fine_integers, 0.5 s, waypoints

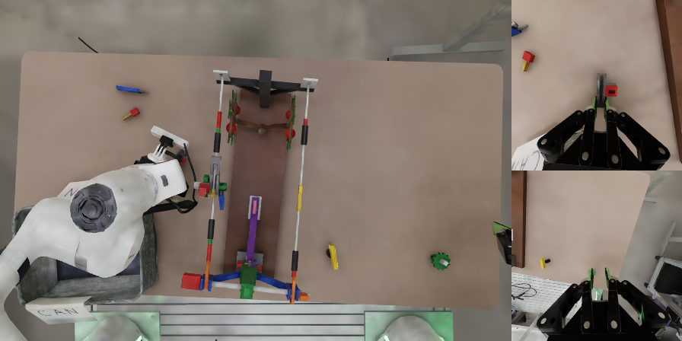R 363 -435 241, 17 4 -99, 26 -97 1, 31. L 469 212 21, 17 -8 -98, -46 -89 0, 17. Camera 455 -8 852, 2 2 -100, -1 -100 -2
36335,-43521,24082,-30906,-4018,-2640,3089,46870,21214,2075,30031,-7284,2793,1750

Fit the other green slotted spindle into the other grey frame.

36334,-43515,24078,-30897,-4018,-2639,3119,46869,21191,5880,30035,-7284,2771,0
